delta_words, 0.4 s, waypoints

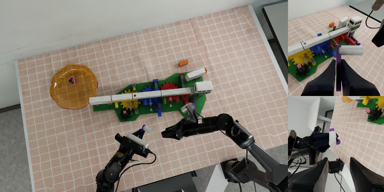R 90 905 93, -87 48 -13, 41 84 37, 38. L -11 939 93, 50 52 69, 85 -15 -51, 8. Camera 1180, 0 97 26, 100 0 0

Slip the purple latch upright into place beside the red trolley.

R right 1 near 1 tipaway 0 open 1 L right 24 up 3 away 4 tipaway 4 cw 22 tipleft 14 close 8
